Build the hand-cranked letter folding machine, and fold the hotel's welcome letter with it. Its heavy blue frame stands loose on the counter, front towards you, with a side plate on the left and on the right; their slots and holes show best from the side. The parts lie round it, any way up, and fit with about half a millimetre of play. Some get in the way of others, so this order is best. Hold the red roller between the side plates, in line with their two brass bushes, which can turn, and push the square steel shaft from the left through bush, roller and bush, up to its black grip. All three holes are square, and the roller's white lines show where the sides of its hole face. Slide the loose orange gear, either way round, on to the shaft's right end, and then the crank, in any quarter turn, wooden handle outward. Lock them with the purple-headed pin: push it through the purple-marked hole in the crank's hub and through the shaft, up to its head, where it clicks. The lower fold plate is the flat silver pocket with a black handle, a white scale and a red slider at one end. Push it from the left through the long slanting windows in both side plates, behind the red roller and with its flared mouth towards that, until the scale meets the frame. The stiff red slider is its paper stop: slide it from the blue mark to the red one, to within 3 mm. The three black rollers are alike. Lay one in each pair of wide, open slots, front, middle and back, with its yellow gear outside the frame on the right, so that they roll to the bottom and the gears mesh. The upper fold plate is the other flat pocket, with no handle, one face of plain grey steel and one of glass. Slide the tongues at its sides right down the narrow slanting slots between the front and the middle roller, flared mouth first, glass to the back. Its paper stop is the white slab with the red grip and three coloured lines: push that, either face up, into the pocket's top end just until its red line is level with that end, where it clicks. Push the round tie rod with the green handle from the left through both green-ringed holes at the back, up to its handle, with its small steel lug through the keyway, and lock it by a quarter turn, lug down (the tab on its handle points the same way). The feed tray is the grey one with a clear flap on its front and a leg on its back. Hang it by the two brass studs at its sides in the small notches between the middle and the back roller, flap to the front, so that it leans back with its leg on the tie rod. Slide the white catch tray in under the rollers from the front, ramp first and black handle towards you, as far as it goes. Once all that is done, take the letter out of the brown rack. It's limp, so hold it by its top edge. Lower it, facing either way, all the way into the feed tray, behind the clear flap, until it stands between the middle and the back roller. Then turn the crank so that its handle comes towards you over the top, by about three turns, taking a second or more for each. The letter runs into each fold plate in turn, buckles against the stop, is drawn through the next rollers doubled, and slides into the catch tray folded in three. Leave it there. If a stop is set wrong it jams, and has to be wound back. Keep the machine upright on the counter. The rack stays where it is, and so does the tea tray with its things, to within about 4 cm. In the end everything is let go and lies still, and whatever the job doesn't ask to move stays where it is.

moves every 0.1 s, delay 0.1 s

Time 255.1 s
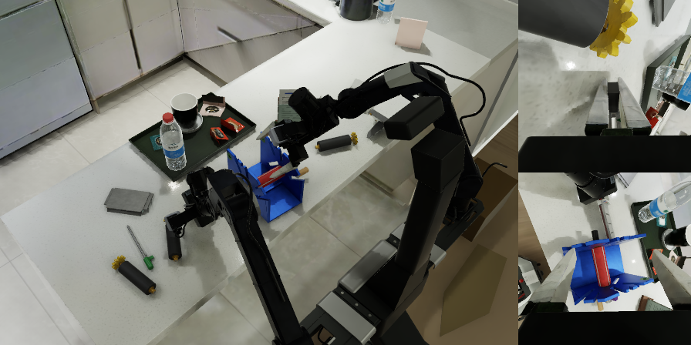C549 R503736468426567500462457582098 L448784463452571551457430558012

L494497498
L495497499
L495497498
L495498498
L496498498
L496499498
L496499498
L497499498
L498499499
L498499499
L498500499
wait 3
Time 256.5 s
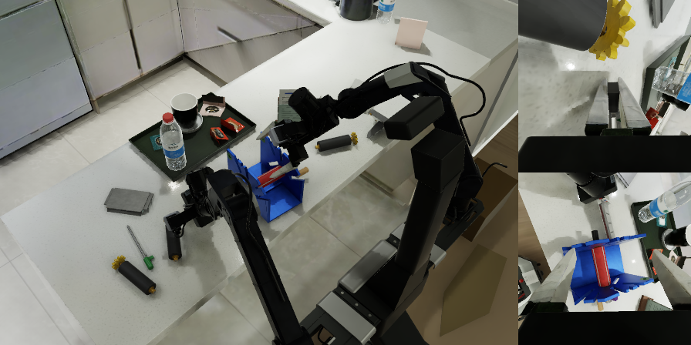C549 R503736468426567500462457582098 L447784463452571551458430558012

hold
L501499500502503499490
L503499500504507499490
L502499499503505499490
L503500499
L502499502
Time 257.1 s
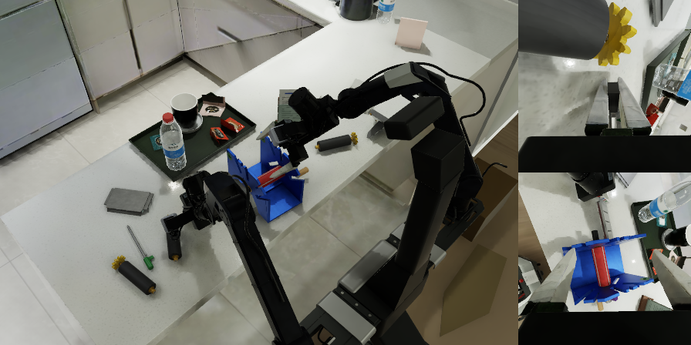C549 R503736468426567500462457582098 L447785461455571554460430559012

L501497504
L501497504
L501497504
L501497503
L501498503
L501498502
L501498502
L500498502
L501499501
L501499501
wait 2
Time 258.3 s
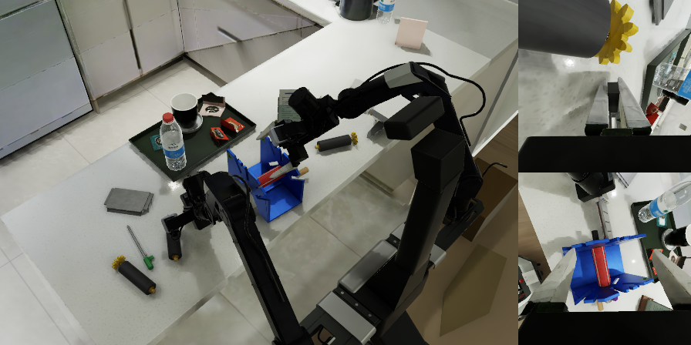C549 R503736468426567500462457582098 L447784462455570555460429558012

hold
L503500501
L504500502501502500490
L504500502
L504501502
L504501502
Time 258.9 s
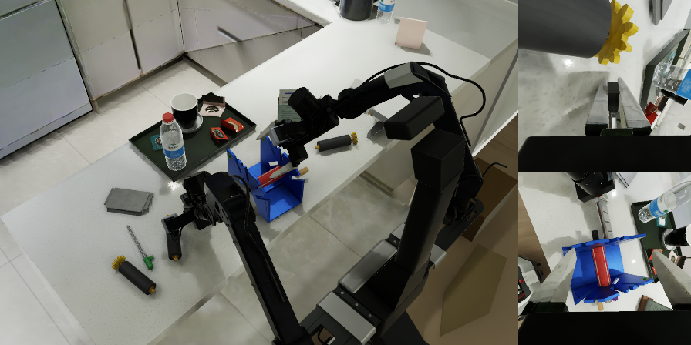C549 R503736468426567500462457582098 L447784462454570555460428557012

L504501501
L504501502
L504501502
L504501501
L504501501
L504501501
L503501501
L503501501
L503501501
L503501501
L503501501
L503501501
L503501501
L505501502
L507501503
L509501504
L510501505
L512501505
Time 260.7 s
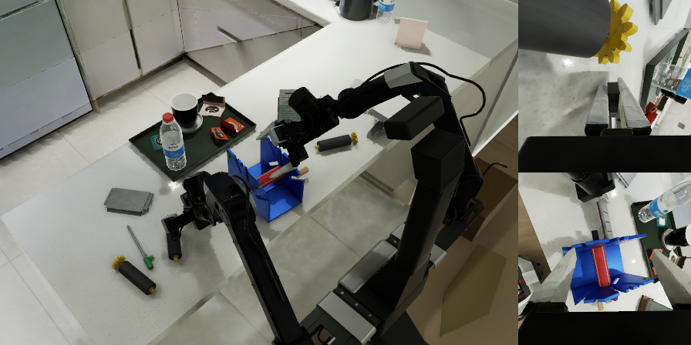C549 R503736468426567500462457582098 L447784462454569556461428557012

L514501506
L515501507
L517501508
L519501510500503498490
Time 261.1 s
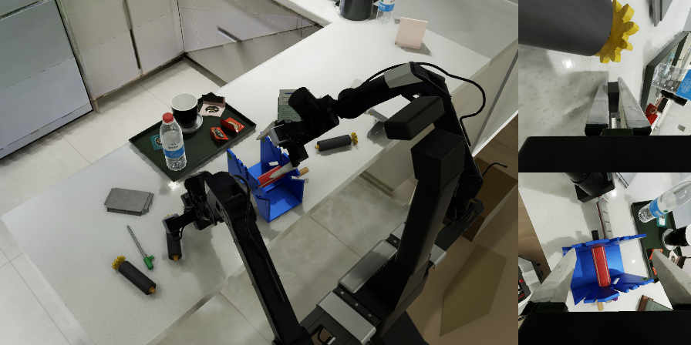C549 R503736468426567500462457582098 L447784462453569554460428557012

L519501511500503498490
L521500513501504499490
L522499515501504499490
L521499514501505499490
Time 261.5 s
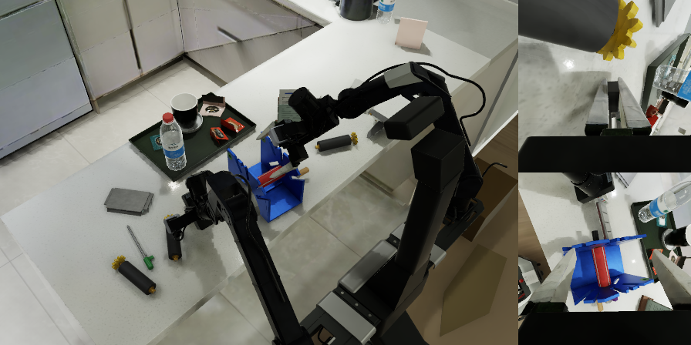C549 R503736468426567500462457582098 L448784461452570553459429557012

L520500514502505498490
L519500513502505498490
L518500512502505498490
L518500512501505498490
L518500512501505498490
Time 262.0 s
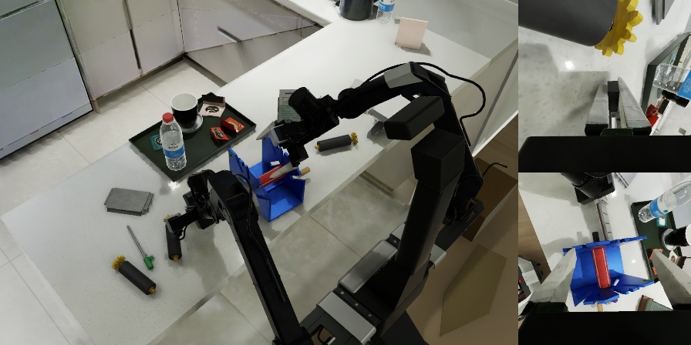C549 R503736468426567500462457582098 L448784462452570553459429557012

L518500512502505498490
L518500512502505499490
L518500512502505499490
L518500512502505498490
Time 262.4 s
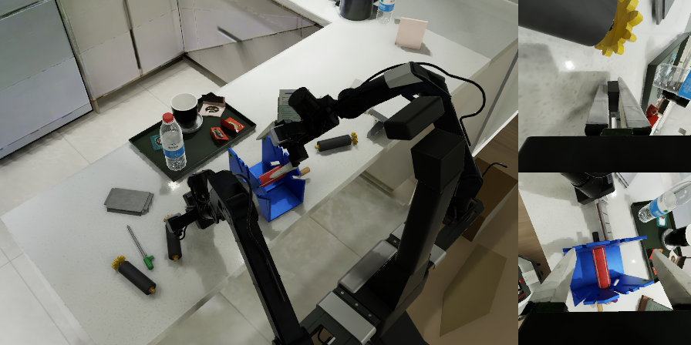C549 R503736468426567500462457582098 L448784462452570553459429557012

L518500512501505498490
L518500512501505498490
L518500512502505498490
L500500500500500500490
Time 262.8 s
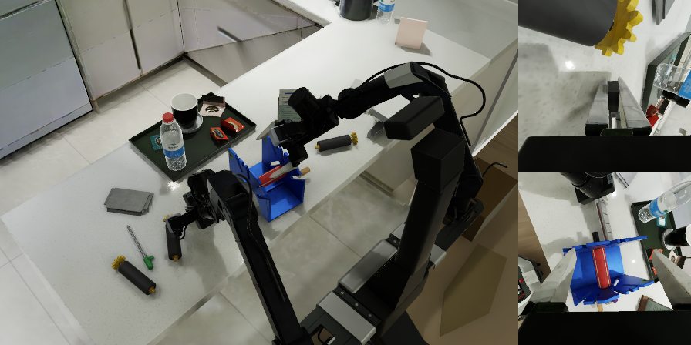C549 R503736468426567500462457582098 L448784462452570552459429557012

hold
L502500501
L502500501
L501500503502505498490
L499499504504510495490
L498499502503507497490
L496499499
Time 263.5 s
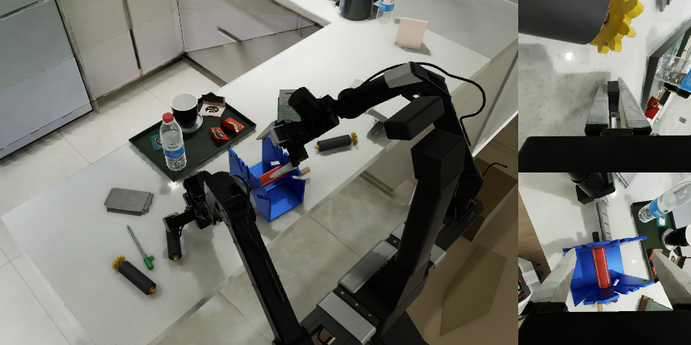C549 R503736468426567500462457582098 L450784464461570559461429559012

L495500497
L495500497
L495500497
L495500497
L495500497
L495500497
L496500497
L496500497
L497500498
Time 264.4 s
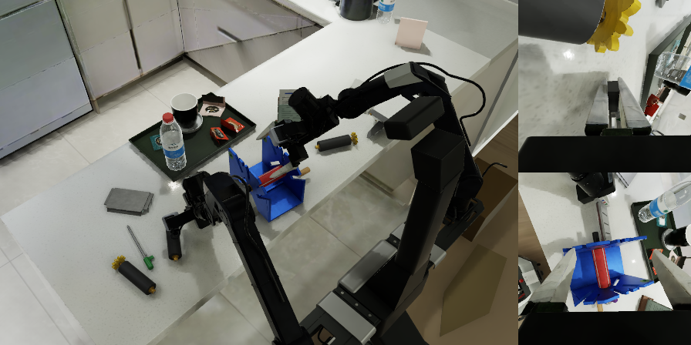C549 R503736468426567500462457582098 L450784464461570560462429559012

L497500499
L498500499
hold
L498498501501501498490
L497497502503503496490
L496497501503502497490
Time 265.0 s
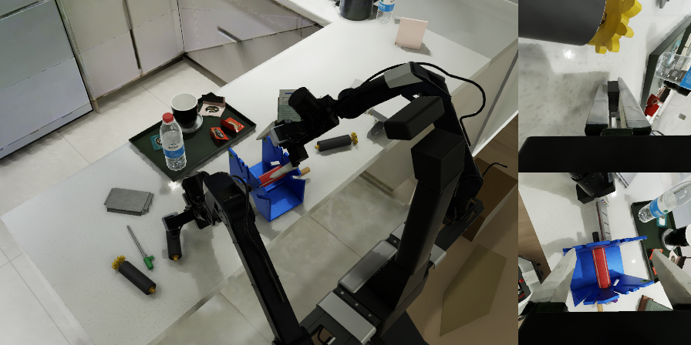C549 R503736468426567500462457582098 L450784464464570562461429559012

L496498500
hold
hold
hold
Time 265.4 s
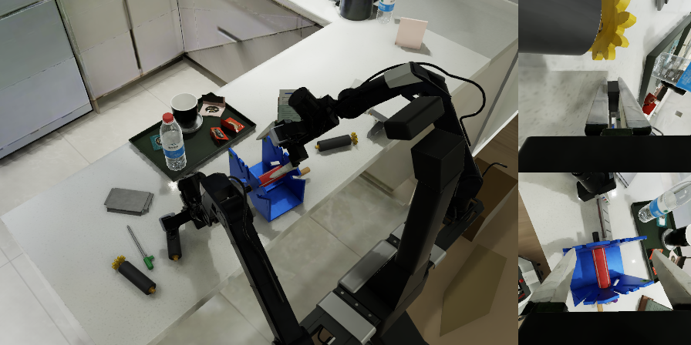C549 R503736468426567500462457582098 L448783464464570562461428558012

L502499502
L503499503
L503499503
L502500502
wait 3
L503501502
L505501503
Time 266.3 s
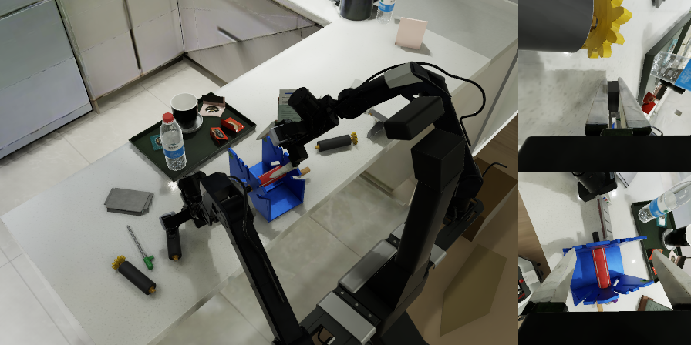C549 R503736468426567500462457582098 L449783464464569562461428558012

L506501504
L507502503
L506502502
L508502502
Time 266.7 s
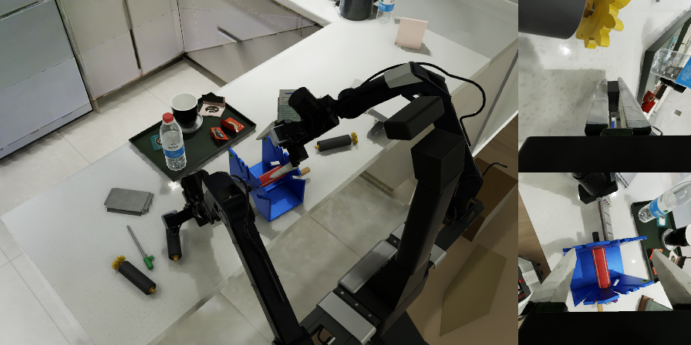C549 R503736468426567500462457582098 L450783465464569562461428557012

L510502503
L512501504
L513502506
L514502508501503499490
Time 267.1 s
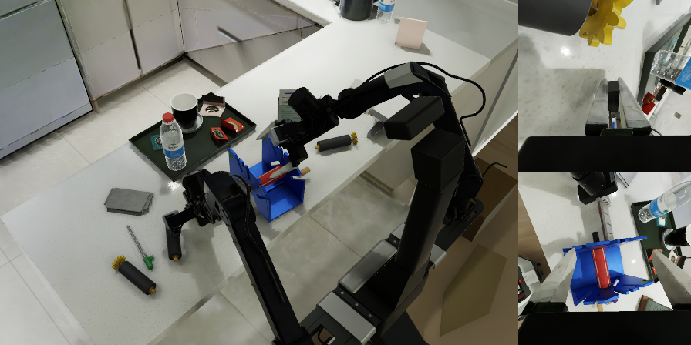C549 R503736468426567500462457582098 L451783465462569561460428557012

L514502508500503499490
L516502509501503499490
L515502509501504499490
L515502509501504499490
